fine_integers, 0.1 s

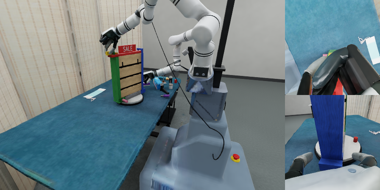R 433 -171 100, 14 96 -25, 99 -16 -5, 82, tips -5 76 140, -13 145 153, -15 87 76, -34 79 72, -51 80 66. L 532 136 364, 8 25 -97, 93 -37 -2, 28, tips 2 92 123, 21 120 149, 21 87 84, 37 78 73, 54 80 67. Camera 1 906 486, 34 -85 -40, -93 -37 -1
43259,-17111,9950,-15404,-12655,-11361,8164,-477,7583,14046,-1280,14507,15273,-1540,8678,7637,-3421,7867,7248,-5137,8019,6619,53176,13633,36374,-24589,-16563,-3142,2768,185,9234,12268,2084,12013,14923,2124,8668,8372,3705,7765,7260,5435,8027,6733

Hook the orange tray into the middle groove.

43851,-18255,10379,-16062,-13968,-10579,8535,-475,7615,14026,-1286,14455,15278,-1540,8679,7636,-3421,7867,7247,-5137,8019,6619,52962,13134,38571,-24568,-16565,-3151,3409,171,9270,12206,2087,11930,14900,2123,8669,8372,3700,7768,7250,5433,8028,6729
